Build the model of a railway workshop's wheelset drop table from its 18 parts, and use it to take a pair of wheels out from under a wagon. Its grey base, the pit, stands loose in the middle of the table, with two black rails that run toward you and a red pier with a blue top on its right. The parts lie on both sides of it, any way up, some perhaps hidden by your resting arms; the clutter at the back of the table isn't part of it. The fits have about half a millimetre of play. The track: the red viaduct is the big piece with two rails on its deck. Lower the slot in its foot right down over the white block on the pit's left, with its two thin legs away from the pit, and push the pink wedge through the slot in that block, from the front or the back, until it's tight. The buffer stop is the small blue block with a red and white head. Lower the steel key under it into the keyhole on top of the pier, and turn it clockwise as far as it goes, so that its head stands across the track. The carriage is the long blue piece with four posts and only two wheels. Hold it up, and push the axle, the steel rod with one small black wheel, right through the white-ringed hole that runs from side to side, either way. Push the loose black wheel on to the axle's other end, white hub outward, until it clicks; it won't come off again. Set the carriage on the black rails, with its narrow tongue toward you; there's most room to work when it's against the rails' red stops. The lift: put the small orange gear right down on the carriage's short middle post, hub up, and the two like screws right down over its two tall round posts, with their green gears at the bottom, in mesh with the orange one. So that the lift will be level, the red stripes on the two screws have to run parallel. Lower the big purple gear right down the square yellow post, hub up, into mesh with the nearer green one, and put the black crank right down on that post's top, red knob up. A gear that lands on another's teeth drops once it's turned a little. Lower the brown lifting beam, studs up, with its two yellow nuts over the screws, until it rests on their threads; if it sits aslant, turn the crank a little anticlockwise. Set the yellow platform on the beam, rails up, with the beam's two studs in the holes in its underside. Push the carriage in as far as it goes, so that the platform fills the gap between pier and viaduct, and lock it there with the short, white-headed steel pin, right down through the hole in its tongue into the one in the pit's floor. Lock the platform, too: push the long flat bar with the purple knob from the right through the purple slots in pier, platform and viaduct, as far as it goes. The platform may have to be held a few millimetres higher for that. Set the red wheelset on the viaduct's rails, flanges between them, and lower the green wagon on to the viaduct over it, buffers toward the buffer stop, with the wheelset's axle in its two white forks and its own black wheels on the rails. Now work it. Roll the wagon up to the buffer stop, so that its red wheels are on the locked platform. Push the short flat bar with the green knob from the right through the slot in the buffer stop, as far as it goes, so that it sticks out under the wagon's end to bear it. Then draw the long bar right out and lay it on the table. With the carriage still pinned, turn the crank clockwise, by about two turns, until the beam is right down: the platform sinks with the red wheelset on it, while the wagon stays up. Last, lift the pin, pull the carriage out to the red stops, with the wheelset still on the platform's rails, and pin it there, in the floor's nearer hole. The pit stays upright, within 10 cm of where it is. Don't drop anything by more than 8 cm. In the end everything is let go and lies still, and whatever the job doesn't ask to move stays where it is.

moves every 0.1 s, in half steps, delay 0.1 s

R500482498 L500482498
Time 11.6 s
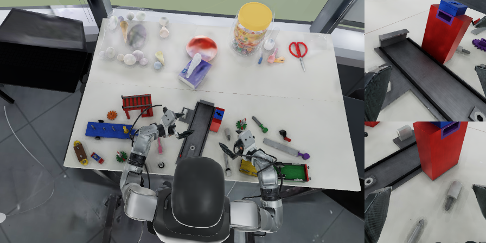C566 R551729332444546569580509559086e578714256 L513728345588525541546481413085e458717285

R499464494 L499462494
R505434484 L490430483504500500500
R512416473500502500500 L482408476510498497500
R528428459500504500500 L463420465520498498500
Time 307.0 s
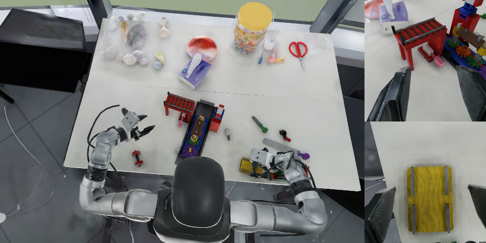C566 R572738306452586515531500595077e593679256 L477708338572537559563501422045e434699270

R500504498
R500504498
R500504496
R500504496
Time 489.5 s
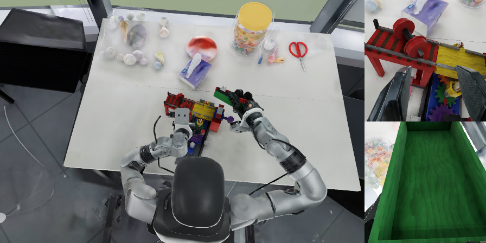C566 R551678353475535590414449496070e589666273 L512711349514546588599487491044e462708298

L484514499496496502500e574556457
L486514499496496502500e583546458
L492514497e589534460
L492514497494498503500
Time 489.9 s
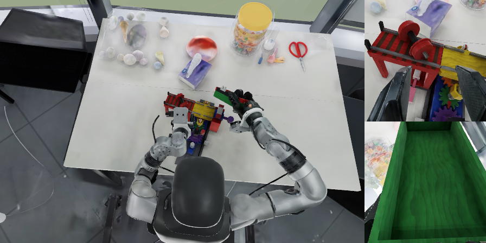C566 R551678353475535590414449496070e589666273 L510710350512546588599487493044e472716293

L493516495494500503500
L501516492494502501500
L509512491494502497500
L508506495
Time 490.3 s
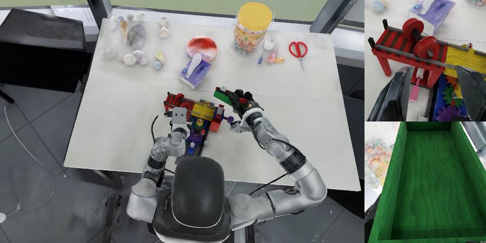C566 R551678353475535590414449496070e589666273 L509712349511547588599488493044e477718291

L504504498
hold
hold
hold
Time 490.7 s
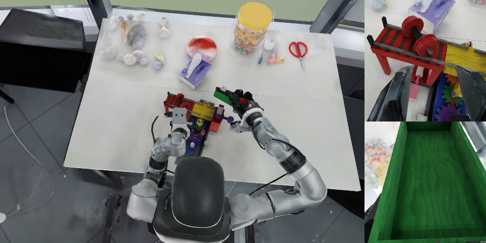C566 R551678353475535590414449496070e589666273 L509712349511548587599488494044e479718290

hold
hold
L502502502502494504469
L504504504507488507469
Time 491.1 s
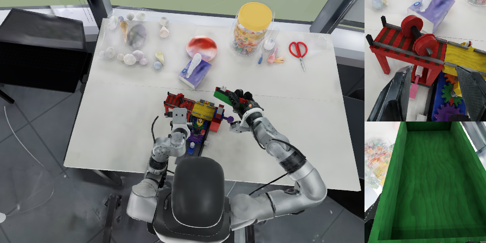C566 R551678353475535590414449496070e589666273 L509712349511548587599488494039e479718290

L507508509511478511482
L509510511513472515500
L507510515516470517500
L505508514515474515500e527502487
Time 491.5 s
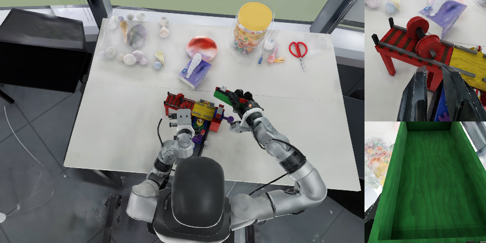C566 R551678353475535590414449496070e589666273 L510714351496543590600495507015e481719288

L505506512511480511500e523502490
L499502512509488507500
L499502516505494506500
L501500516
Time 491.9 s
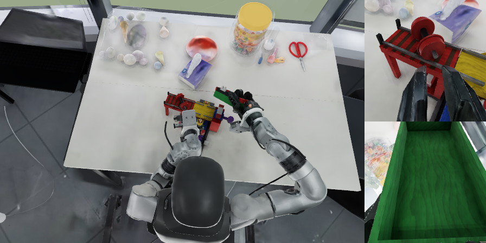C566 R551678353475535590414449496070e589666273 L510716354484538591598500518015e484719287

L501498514
L501496510
L501492506
L502492504
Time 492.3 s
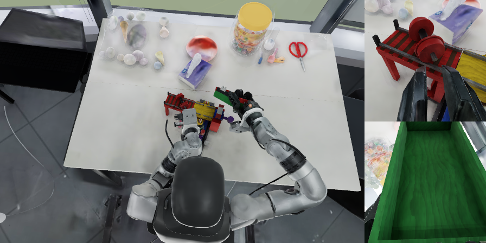C566 R551678353475535590414449496070e589666273 L510717355483538591598501518015e484719288

L502492502
L502492502
L502490502
L502492502
L500496500
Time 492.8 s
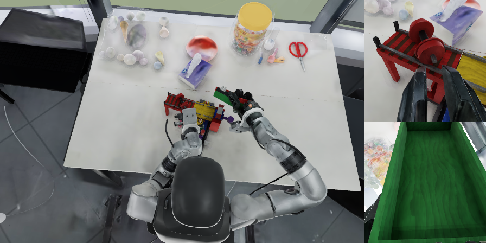C566 R551678353475535590414449496070e589666273 L510717356483537591598501518015e484718288

hold
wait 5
L500502504
L499502506
L499504510
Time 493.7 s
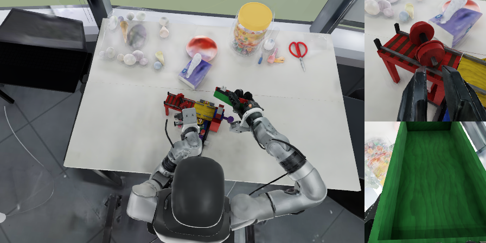C566 R551678353475535590414449496070e589666273 L510716356483537591598501518015e484718288

L499506514502500500500
L499506516
L499508516
L501504510
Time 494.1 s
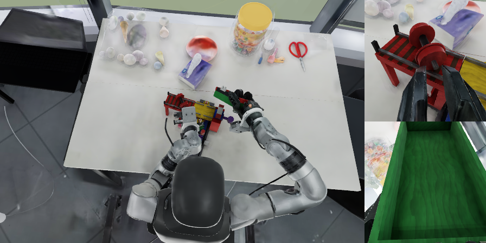C566 R551678353475535590414449496070e589666273 L510717358483536592598500518015e483718289

L501502506
hold
hold
L500502504
L501504506
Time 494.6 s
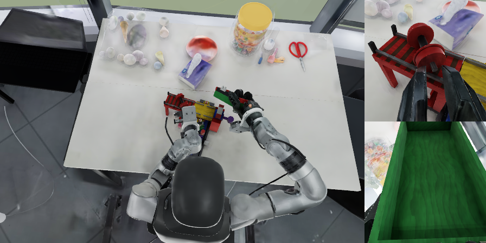C566 R551678353475535590414449496070e589666273 L510718359483536592598500518015e483718289

L500504504500500502495
L500502502500500502495
hold
hold
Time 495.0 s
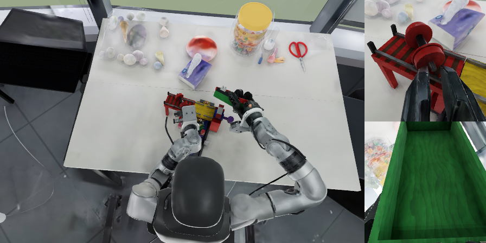C566 R551678353475535590414449496070e589666273 L510718359483536592598501518011e483718289

hold
hold
L500500500500500500489
L500500500500500500489
L500500500500500500494
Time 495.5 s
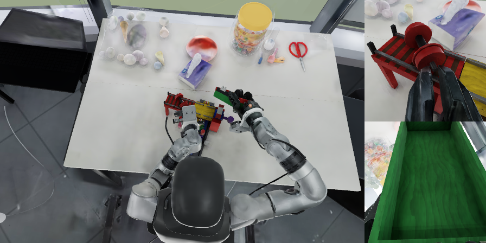C566 R551678353475535590414449496070e589666273 L510718359483536592598501518007e483718290

L500500500500500500494
L500500500500500500494
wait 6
L500498500
hold
L500496500500504500494
L500494498500508500494
L500494496500518498494
L501498494500524498494
